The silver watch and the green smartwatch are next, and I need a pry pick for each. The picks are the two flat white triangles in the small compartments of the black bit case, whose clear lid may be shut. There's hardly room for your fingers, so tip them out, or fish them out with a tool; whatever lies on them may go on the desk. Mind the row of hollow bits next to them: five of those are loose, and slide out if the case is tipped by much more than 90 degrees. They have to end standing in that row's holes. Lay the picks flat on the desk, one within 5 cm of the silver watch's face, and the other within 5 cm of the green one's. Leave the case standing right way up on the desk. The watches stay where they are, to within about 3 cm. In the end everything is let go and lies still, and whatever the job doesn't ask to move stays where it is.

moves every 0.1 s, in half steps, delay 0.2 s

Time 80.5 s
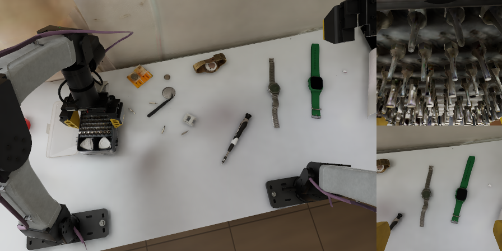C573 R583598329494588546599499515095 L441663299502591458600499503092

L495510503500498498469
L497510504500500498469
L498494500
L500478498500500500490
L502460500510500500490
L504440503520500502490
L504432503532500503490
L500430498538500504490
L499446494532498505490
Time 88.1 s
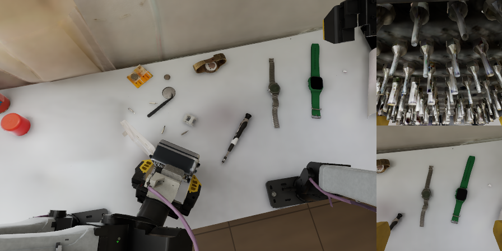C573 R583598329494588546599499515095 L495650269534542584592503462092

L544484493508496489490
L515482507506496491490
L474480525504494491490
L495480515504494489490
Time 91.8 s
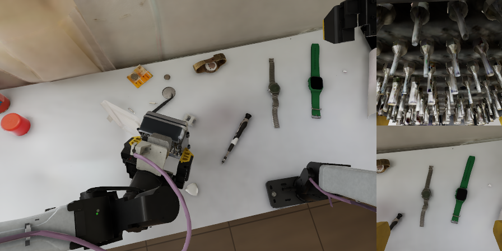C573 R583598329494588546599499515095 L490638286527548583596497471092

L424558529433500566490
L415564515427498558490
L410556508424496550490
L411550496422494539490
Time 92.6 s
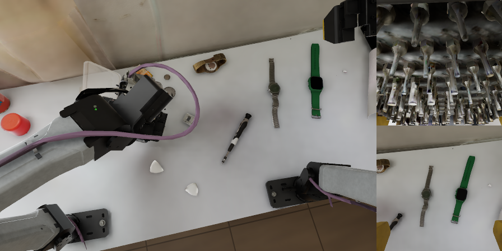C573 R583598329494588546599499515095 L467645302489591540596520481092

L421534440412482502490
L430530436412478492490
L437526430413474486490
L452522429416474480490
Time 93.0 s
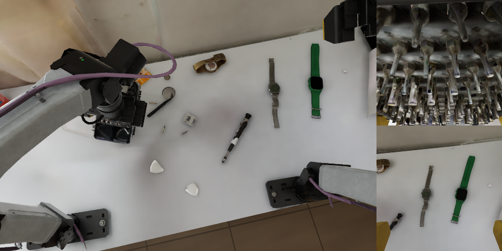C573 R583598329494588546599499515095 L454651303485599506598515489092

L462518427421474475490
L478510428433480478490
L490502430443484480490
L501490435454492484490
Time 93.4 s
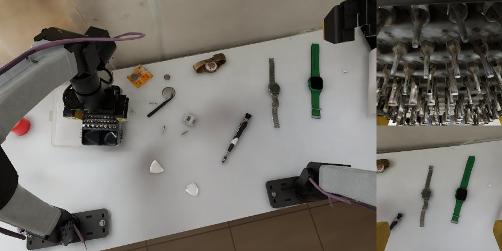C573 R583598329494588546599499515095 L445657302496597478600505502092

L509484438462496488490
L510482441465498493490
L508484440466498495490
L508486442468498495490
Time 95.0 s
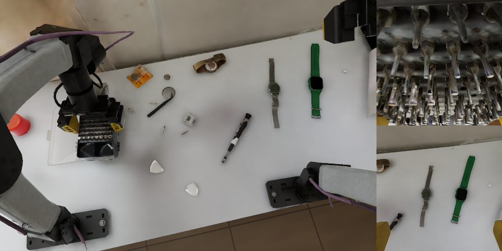C573 R583598329494588546599499515095 L445656294503591459600499506092

R482508496498494502460 L500520502
R465518491495490503460 L499540504
R437534481491480504475 L499552504
R418544473487476505495 L498558502
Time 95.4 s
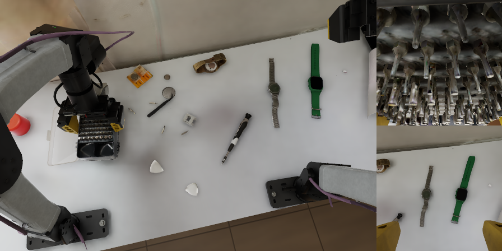C573 R582599328493589545599500517056 L445656294503591459600499506092

R396550460487472505500 L499552506
R386556451485470505500 L499544512508502500490
R380562440483468503500 L499532512508502500514
R383562437484470501500 L498524508506502501500
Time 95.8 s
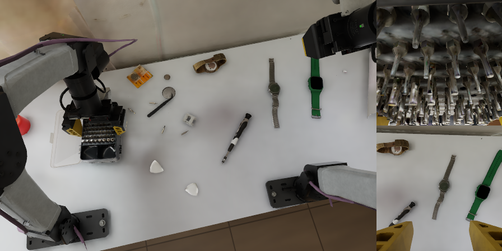C573 R565609322483593533593504535051 L445662294503591458600499506092

R388562431486472497500 L497500504
R393562426487474495500 L498480502
R398562421489476494500 L498456500
R401562418489478494500 L500436502504500499500
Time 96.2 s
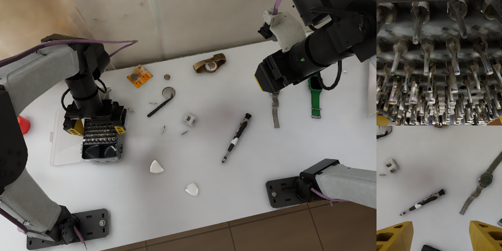C573 R544620310479596518583508556051 L445662294503591458600500506094

R406568413488478489500 L487416503523502499500
R409572409488478487500 L475404501540504496500
R416572403491478486500 L460394498560508498500
R419572397493478484500 L445394499573510501500
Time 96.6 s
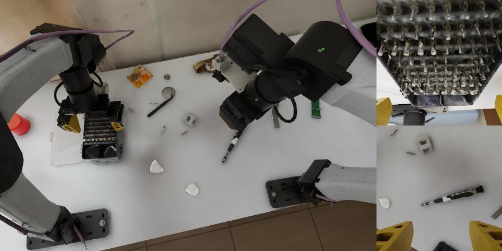C573 R527630294481598507570508571051 L444651294504593464600498505094

R428570393497476483500 L443414498571510505500
R433572390497476483500 L449432510566510508500
R445576390500476482500 L463460523551508509500
R453578392502476482500 L471478529541508509500
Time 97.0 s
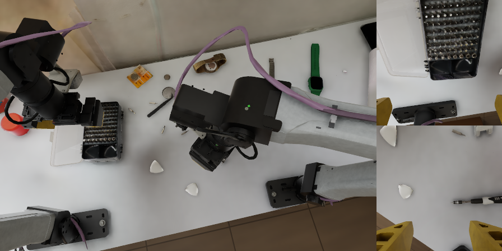C573 R514641274489599500555506583051 L437632290504600498600496501094

R469586424505484487500 L483494531529506506500
R480592457506492491500 L489502532522504505500
R494580491505500495500 L493504533518502504500
R495566503504504499500 L493506531516500503500
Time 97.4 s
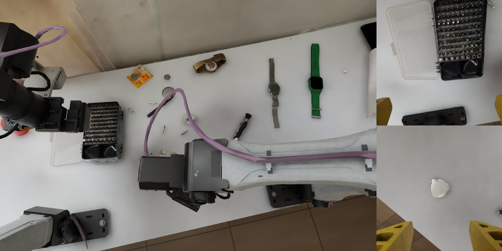C573 R507654258497600498543503590051 L434629290502600509600498498094

R495538505 L493506531516500503500
R497520505 L493506531516500503500
R501510506 L496504530514500501500
R507510506505502495500 L497500526514500501500
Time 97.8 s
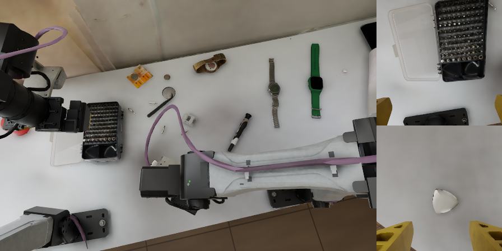C573 R506661258495600499544503590051 L434630291501599510600499497094

R511510506504502493500 L500498520510500500500
R513510507504502493500 L501498513508500500500
R511508504503502495500 L501498506
R512506502
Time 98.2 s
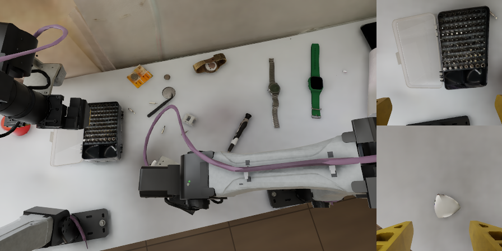C573 R506662258495600499544503590051 L433630293501599515600500497094

R510504502
R506502501
hold
hold
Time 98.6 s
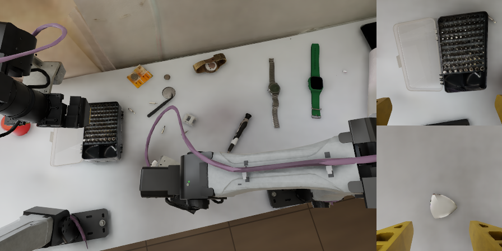C573 R507662259496600501545501589051 L433630294501599516600500497094

R502514500
R502530502498502498500
R499540504
R493540503
R485530501499502506500
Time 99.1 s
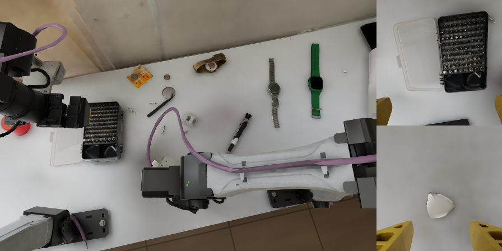C573 R509666259500600501545499589051 L433630294501599516600500497094

R480522500500502510500
R484516501498502508494
R490514500499500504494
R496514501500500502495
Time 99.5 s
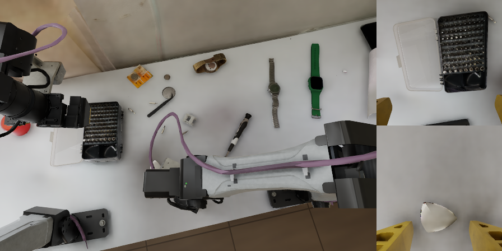C573 R509671259500600501545499589049 L433630294501599516600500497094

R498512500500500500500
R504518501498500498500
R510522500499500494500
R510522500499500494495
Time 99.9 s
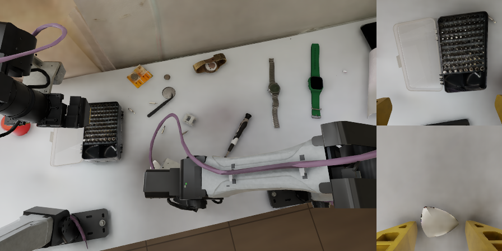C573 R509671259500600501545500589044 L433630294501599516600500497094

R510522500499500494495
R512522502501500494495
R512522502501500494500
R512522501501500494500
R512522502501500494500
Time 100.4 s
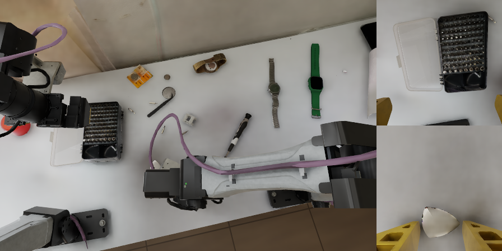C573 R508671259500600500545500589038 L433630294501599516600500497094

R512522502501500494495
R514522503499500494495
R514522501500500492495
R514524501500500492500
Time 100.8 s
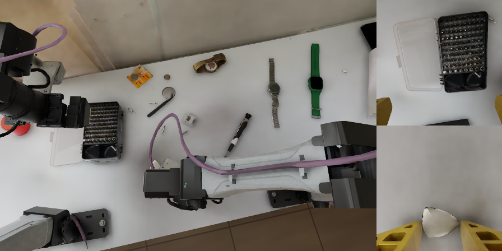C573 R508671259500600500545500589033 L433630294501599516600500497094

R514524501500500492495
R514524501500500492500
R502506500500500498500
R489490502501500504507
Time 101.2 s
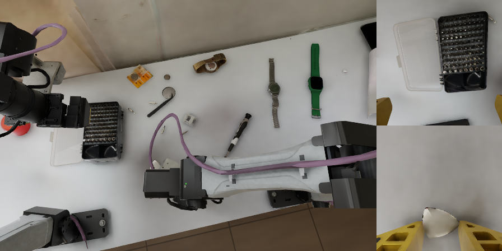C573 R508671259500600500545500589031 L433630294501599516600500497094

R489472502
R489454502
R490442500
R486434499500500508500
R490444500498500508500
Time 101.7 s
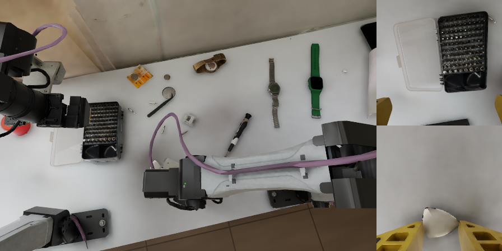C573 R508669259501600501545499589031 L433630294501599516600500497094

R490458500498500508500
R490470500499500506500
R490476500498500508500
R486476499500500510500
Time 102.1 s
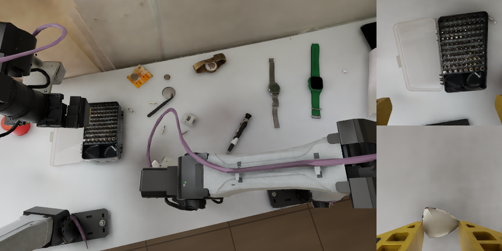C573 R509665259502600501545498589031 L433630294501599516600500497094

R484476499500500510500
R484478499500500510500
R488484499499500506500
R494492501
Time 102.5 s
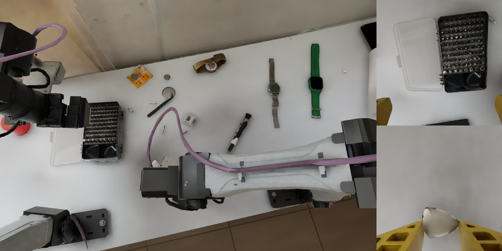C573 R508663259499600501545500589031 L433630294501599516600500497094

hold
hold
hold
hold
